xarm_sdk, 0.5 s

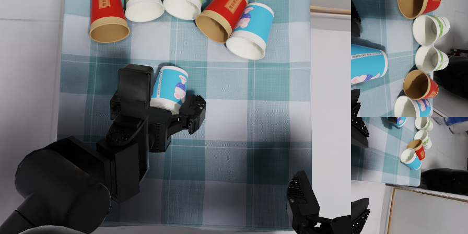R 265 -233 173, 81 11 -58, 15 -99 2, 82. L 408 10 28, 66 -25 -71, -17 -97 18, 82. Camera 159 -11 932, 22 1 -98, 4 -100 0
right.set_servo_cartesian([264.5, -233.3, 173.0, 177.9, -54.5, 10.5])
right.set_gripper_position(850)
left.set_servo_cartesian([407.7, 9.6, 27.9, 165.6, -43.1, 0.1])
left.set_gripper_position(850)

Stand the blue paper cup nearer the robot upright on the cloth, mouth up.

left.set_servo_cartesian([411.0, 6.3, 25.7, 165.5, -43.3, 0.0])
